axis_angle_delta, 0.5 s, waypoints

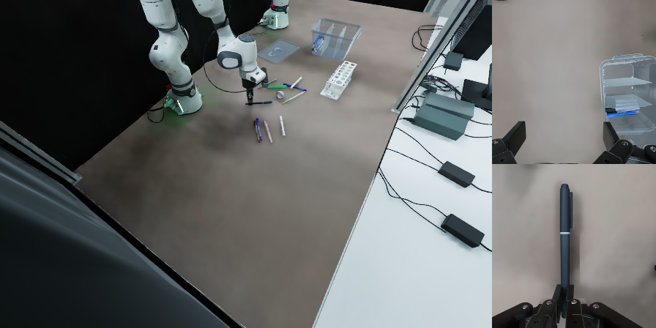R 300 -352 26, 0 0 -100, 58 -82 0, 9. L 550 524 478, -1 7 -100, -7 -99 -7, 88. Camera 854 -1146 862, -34 44 -83, 83 55 -6

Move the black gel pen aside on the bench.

right position: 0.1 0.3 -0.6; rotation: -0.40 0.53 0.74 0.5; gripper: 0.0
left position: 0.0 0.0 0.0
